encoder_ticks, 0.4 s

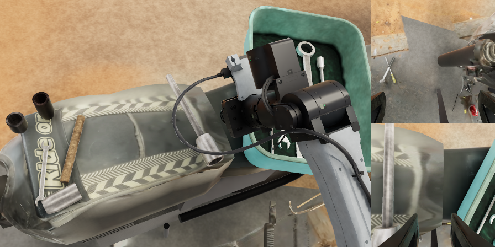R joints 8 89 110 -82 0 0, 335 -257 181, 48 7 -88, 16 -99 0, 36. L joints 13 78 98 -83 5 13, 280 358 168, 46 1 -89, -1 -100 -2, 98. Camera 60 -7 752, 42 -24 -88, -26 -96 13
2142,3061,3297,1114,2044,2043,36,2194,2935,3165,1101,2109,2191,98

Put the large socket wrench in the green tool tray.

2240,3072,3335,1110,2093,2122,37,2194,2935,3165,1101,2109,2191,98
